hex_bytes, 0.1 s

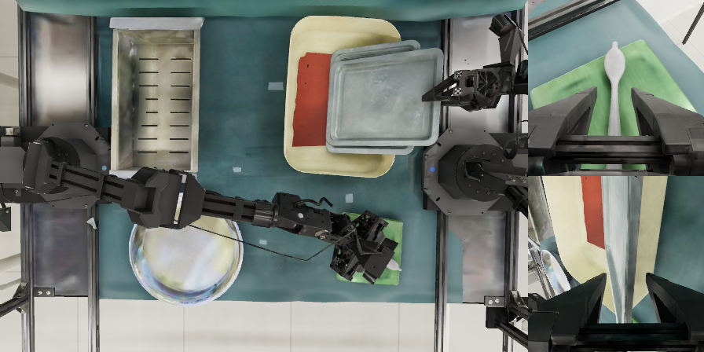R 336 719 150, -73 68 5, 68 73 -3, 38. L 251 797 -203, 70 55 -45, -54 0 -84, 30. Camera 859, -1 100 -2, 100 1 0

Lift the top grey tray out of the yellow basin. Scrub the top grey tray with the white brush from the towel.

7FF8048058008008006287FA80080080080080086F
